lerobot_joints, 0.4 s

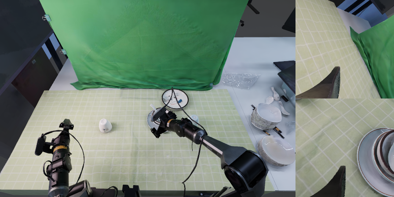R joints 35 92 -57 2 12 -20, 336 -39 136, 51 41 -76, 75 -65 14, 98. L joints 25 36 -17 -4 4 -51, 229 409 212, 85 40 -34, 50 -40 77, 98. Camera -104 -9 875, 63 4 -77, 6 -100 -1
{"right_j1.pos": 34.6, "right_j2.pos": 92.4, "right_j3.pos": -56.6, "right_j4.pos": 1.6, "right_j5.pos": 12.2, "right_j6.pos": -19.9, "right_grip.pos": 99, "left_j1.pos": 25.0, "left_j2.pos": 36.3, "left_j3.pos": -17.1, "left_j4.pos": -3.7, "left_j5.pos": 4.3, "left_j6.pos": -50.9, "left_grip.pos": 99}

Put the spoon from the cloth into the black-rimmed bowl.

{"right_j1.pos": 37.5, "right_j2.pos": 87.6, "right_j3.pos": -50.6, "right_j4.pos": -1.9, "right_j5.pos": 7.7, "right_j6.pos": -17.5, "right_grip.pos": 100, "left_j1.pos": 25.0, "left_j2.pos": 36.3, "left_j3.pos": -17.1, "left_j4.pos": -3.7, "left_j5.pos": 4.3, "left_j6.pos": -50.9, "left_grip.pos": 100}
